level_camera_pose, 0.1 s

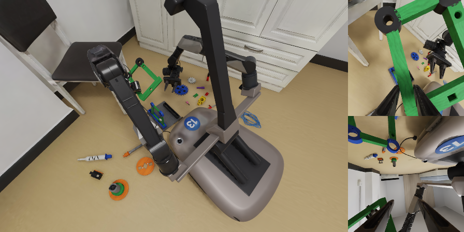R -29 708 643, -29 10 -95, 95 -8 -30, 46. L -207 639 567, 32 80 51, 89 -44 13, 25. Camera 1061, 0 85 53, 100 0 0
R493677411471510405595492470046 L448660392532580551589456513025

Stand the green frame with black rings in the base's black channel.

R492672407476504403594477476046 L453665392536577553591460497000
